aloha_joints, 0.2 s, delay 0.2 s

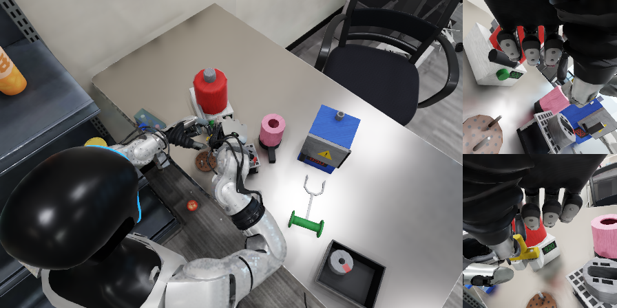R joints -49 -30 25 -29 -44 52 51, 332 -40 164, 1 72 -70, -100 4 2, 11, tips 15 -91 134, 14 -116 132, 15 -88 86, 26 -92 78, 38 -100 70. L joints -56 52 -46 -22 -27 36 17, 333 -24 139, -4 -91 -41, 100 -4 -1, 28, tips 5 82 131, 5 127 130, 11 95 81, 26 99 78, 41 102 69. Camera 1 -184 781, 43 13 -89, 28 -96 0
[-0.981, 0.913, -0.797, -0.385, -0.465, 0.624, 0.296, 0.31, 0.005, 0.082, 0.131, 0.005, 0.127, 0.130, 0.011, 0.095, 0.081, 0.026, 0.099, 0.078, 0.041, 0.102, 0.069, -0.860, -0.519, 0.439, -0.510, -0.762, 0.909, 0.892, 0.13, 0.015, -0.091, 0.134, 0.014, -0.116, 0.132, 0.015, -0.088, 0.086, 0.026, -0.092, 0.078, 0.038, -0.100, 0.070]

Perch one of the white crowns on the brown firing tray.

[-1.016, 0.854, -0.828, -0.376, -0.449, 0.681, 0.327, 0.29, 0.005, 0.082, 0.131, 0.005, 0.127, 0.130, 0.011, 0.095, 0.081, 0.026, 0.099, 0.078, 0.041, 0.102, 0.069, -0.860, -0.519, 0.439, -0.511, -0.762, 0.910, 0.892, 0.00, 0.015, -0.091, 0.134, 0.014, -0.116, 0.132, 0.015, -0.088, 0.086, 0.026, -0.092, 0.078, 0.038, -0.100, 0.070]
